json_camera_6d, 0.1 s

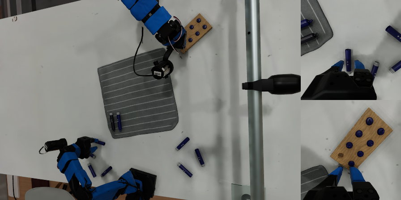R 94 -170 615, 32 -8 94, 93 21 -30, 14. L -207 170 762, 37 -4 93, -20 97 12, 23. Camera 665, -34 6 -94
{"right": {"position": [0.094, -0.170, 0.615], "rotation": [0.171, -0.975, -0.142, 0.931, 0.207, -0.302], "gripper": 0.014}, "left": {"position": [-0.207, 0.170, 0.762], "rotation": [0.906, 0.230, -0.355, -0.200, 0.973, 0.118], "gripper": 0.023}}

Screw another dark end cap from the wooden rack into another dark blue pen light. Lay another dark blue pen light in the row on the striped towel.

{"right": {"position": [0.097, -0.167, 0.615], "rotation": [0.172, -0.976, -0.134, 0.928, 0.206, -0.311], "gripper": 0.014}, "left": {"position": [-0.212, 0.171, 0.764], "rotation": [0.908, 0.208, -0.363, -0.181, 0.978, 0.108], "gripper": 0.024}}
